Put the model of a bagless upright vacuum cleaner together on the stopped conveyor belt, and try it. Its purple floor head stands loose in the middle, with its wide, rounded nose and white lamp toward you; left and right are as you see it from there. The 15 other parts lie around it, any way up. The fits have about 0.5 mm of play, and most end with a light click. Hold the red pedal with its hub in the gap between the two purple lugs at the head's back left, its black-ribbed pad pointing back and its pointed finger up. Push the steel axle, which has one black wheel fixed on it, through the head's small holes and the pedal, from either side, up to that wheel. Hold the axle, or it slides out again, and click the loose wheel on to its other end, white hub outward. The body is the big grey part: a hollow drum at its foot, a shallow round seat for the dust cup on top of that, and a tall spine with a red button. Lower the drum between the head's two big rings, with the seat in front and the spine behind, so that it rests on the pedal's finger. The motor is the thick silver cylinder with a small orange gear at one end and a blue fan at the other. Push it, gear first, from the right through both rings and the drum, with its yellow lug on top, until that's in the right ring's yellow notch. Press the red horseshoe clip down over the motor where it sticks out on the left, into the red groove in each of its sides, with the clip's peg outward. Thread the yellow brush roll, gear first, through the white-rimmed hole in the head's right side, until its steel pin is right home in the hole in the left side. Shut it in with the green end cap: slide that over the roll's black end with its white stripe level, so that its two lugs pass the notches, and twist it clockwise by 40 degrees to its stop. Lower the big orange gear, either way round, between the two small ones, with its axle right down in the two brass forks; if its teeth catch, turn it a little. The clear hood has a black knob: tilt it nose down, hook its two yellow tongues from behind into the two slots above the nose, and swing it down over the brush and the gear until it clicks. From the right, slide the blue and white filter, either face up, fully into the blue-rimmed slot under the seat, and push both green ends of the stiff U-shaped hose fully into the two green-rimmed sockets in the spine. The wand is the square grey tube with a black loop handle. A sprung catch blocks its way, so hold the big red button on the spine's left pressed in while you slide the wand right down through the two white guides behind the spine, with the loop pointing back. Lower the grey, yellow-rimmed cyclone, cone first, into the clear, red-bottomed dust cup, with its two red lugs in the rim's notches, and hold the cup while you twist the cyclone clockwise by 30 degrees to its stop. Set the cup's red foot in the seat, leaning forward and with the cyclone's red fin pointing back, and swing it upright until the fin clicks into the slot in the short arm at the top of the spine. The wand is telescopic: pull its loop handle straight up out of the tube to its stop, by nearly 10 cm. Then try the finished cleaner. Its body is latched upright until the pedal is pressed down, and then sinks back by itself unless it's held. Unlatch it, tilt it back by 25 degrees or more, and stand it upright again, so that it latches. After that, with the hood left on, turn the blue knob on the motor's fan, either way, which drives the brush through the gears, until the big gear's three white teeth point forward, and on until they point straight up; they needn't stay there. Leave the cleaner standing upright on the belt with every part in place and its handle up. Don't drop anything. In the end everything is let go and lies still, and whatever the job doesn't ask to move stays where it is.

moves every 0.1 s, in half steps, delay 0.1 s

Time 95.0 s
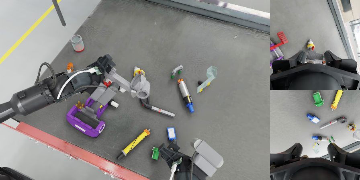C560 R538646284517573566424467556055 L478636351538562568563428530042

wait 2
L500504500
L500504500
hold
R487500505497506514500 L503498484508508510490
R476500511494514528500 L508490469515518518490
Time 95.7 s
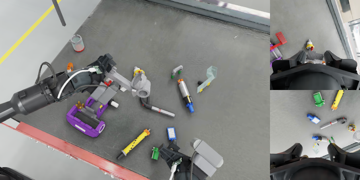C560 R537646284517574565424468556055 L478636352538562569563428530042

R468498517491520540500 L511486455523528526490
R467500521491522544500 L512482446526532529490
R465500520492520546500 L510478447528534530490
R463500521492520546500 L510478447530532529490
R458498520492520548500 L509480450530532529490
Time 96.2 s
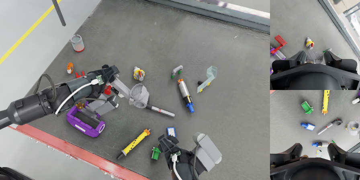C560 R532646287507580560441455567055 L481634344541559570577436508042

R457498521491522548500 L509482450530532529490
R454498520491522550500 L509484452530532529490
R454498520491520550500 L508486452531532531490
R451496518491520550500 L507488450531532531490
R451496518489518551500 L505492451534530532490
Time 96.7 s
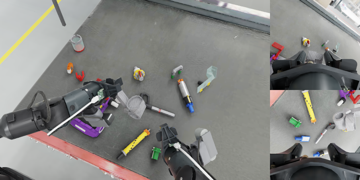C560 R525645291490583555469445577055 L484630333548553570585453476042

R451494517490520553500 L504494454534530532490
R448494515490518553500 L503494456534530532490
R446492516490518553500 L503496456534528532490
R448490515490518553500 L501498457535528531490
R448490515491518555500 L501502457536528533490
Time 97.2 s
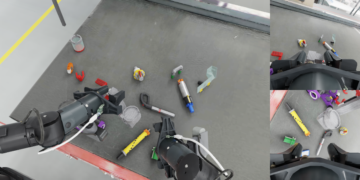C560 R517645295474581553497444583055 L487628324555548569583475451042

R446488514489518556500 L501504459536526533490
R446488514489518556500 L499506464534524532490
R446486514489518556500 L498508471530520529490
R443484513490518557500 L494508485523512521490
R442484511490516557500 L490508495515504516490
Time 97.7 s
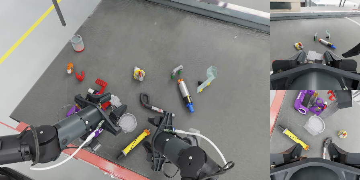C560 R511644299459573555525452584055 L489628316561544566575495434042

R440486510489516560500 L488506502511500513490
R440488510489516560500 L487506505509498512490
R440490512489516560500 L487508505509498512490
R446490514488516558500 L488508507509498512490
R454490509492510546500 L488508507508498510490
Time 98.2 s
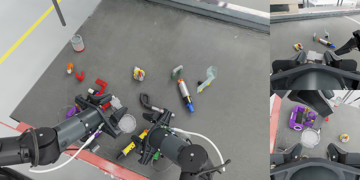C560 R504644303447562558549467581055 L489628315561544566574498433042

R458488507492508541500 L489506506505496507490
R459488505493506539500 L493502505
R457488506492506541500 L497500503
R460486502493506539500
R460486502495506536500
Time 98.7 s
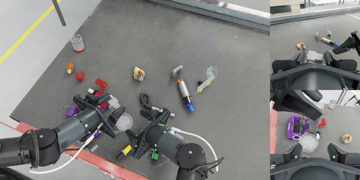C560 R502644306444557560560477577055 L487629316558545568575502434042

R460486502495506536500
R462486502495504536500
R465484498495500532500
R469482492497498527500
R470482490498496522500
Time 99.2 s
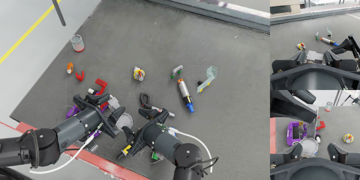C560 R500645309442552563567486573055 L487629316558545568575502434042

R470482490499494520500
R470480490499494520500
R472480487499494520500
R474482488498494518500
R479488489498494511500
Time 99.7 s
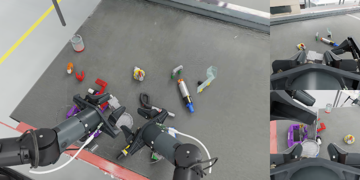C560 R498644309440549563568490573055 L487629316558544568575502434042

R486492492500496506500
R494494496
R497496497
R499496498
hold
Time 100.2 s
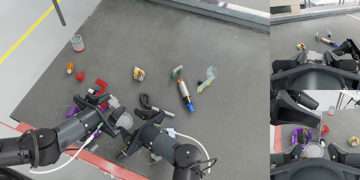C560 R496643308437547561567493574055 L487629316558544568575502434042

hold
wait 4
R494502500501514502500
R487504501503530503500
R485508510503532503500
R487512522501528504500
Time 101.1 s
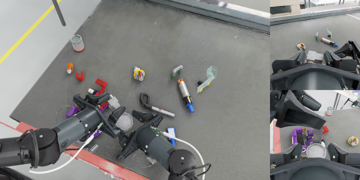C560 R494643306441546566571492570055 L487629316558544568575502434042

R488514530501518502500
R486518535500512500500
R484520538499506498500
R483526541
R483524541
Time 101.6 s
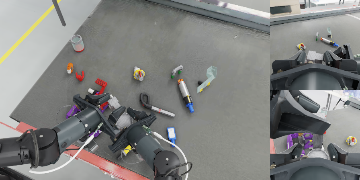C560 R489646311446544572578494563055 L487629316558544568575502434042

R482516543503502497500
R484512542
R486510537
R492504529
R492502524
